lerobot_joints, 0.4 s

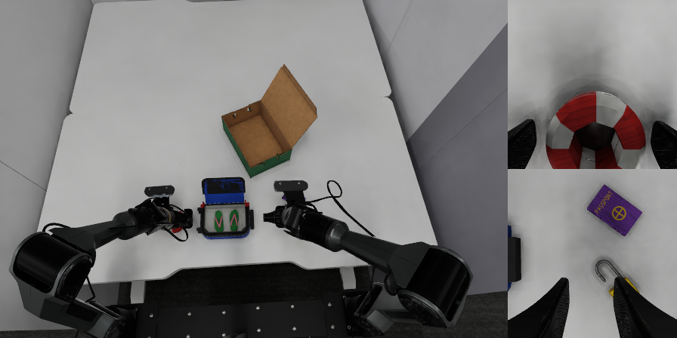R joints 48 86 -44 -28 41 68, 243 -141 113, 36 -1 -93, -3 -100 0, 31. L joints -27 98 -37 26 20 -51, 272 197 24, 27 -1 -96, -1 -100 0, 88. Camera -21 -36 939, 44 -2 -90, -5 -100 -1
{"right_j1.pos": 47.5, "right_j2.pos": 86.3, "right_j3.pos": -43.8, "right_j4.pos": -27.8, "right_j5.pos": 41.1, "right_j6.pos": 67.8, "right_grip.pos": 31, "left_j1.pos": -27.2, "left_j2.pos": 98.3, "left_j3.pos": -37.1, "left_j4.pos": 26.2, "left_j5.pos": 19.8, "left_j6.pos": -50.6, "left_grip.pos": 89}

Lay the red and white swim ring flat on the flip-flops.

{"right_j1.pos": 47.1, "right_j2.pos": 86.3, "right_j3.pos": -43.0, "right_j4.pos": -28.6, "right_j5.pos": 40.0, "right_j6.pos": 68.1, "right_grip.pos": 30, "left_j1.pos": -27.4, "left_j2.pos": 98.8, "left_j3.pos": -36.8, "left_j4.pos": 26.8, "left_j5.pos": 19.2, "left_j6.pos": -50.9, "left_grip.pos": 78}
